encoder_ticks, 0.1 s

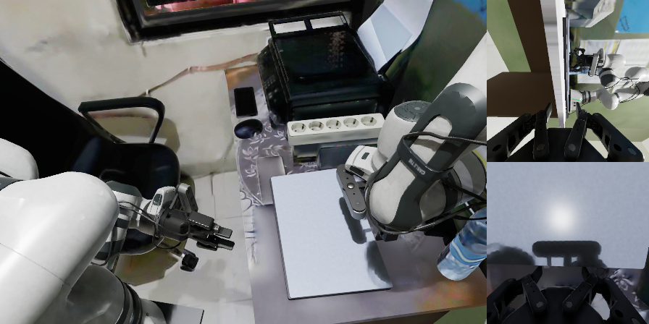R joints 12 13 4 -162 -16 175 -75, 334 -181 4, 0 0 -100, 96 29 0, 89. L joints -103 -68 146 -141 -17 124 66, 240 157 7, -16 -99 -2, 0 -2 100, 57. Camera -103 -2 704, 64 18 -75, 17 -98 -9
2187,2199,2099,210,1870,4036,1193,89,880,1272,3707,441,1849,3462,2804,57

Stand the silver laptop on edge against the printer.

2231,2215,2092,225,1874,4036,1242,89,880,1272,3707,441,1849,3462,2804,57
